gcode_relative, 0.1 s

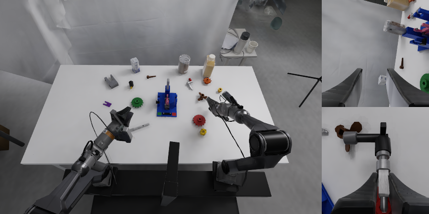R 325 -273 88, 51 5 -86, -62 -67 -40, 12. L 224 166 235, 84 -53 -8, -18 -14 -97, 27. Camera -173 38 927, 52 -2 -85, -1 -100 2

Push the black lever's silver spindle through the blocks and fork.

T1 G91 G1 X0.0 Y0.2 Z0.4 A-0.1 B-0.1 C0.1 S0.0
T2 G91 G1 X0.0 Y0.0 Z0.0 A0.0 B0.0 C0.0 S25.2
